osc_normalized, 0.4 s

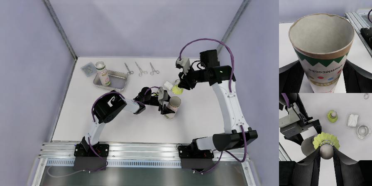R 285 -187 307, 39 61 -69, 86 -50 4, 21. L 239 -180 131, -15 -99 1, -99 15 -1, 64. Camera -171 16 963, 52 1 -86, 1 -100 -1

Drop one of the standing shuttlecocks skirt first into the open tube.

[-0.113, 0.060, -0.018, -0.004, -0.017, 0.041, 0.54, 0.000, 0.004, 0.000, 0.000, 0.000, 0.000, -0.20]
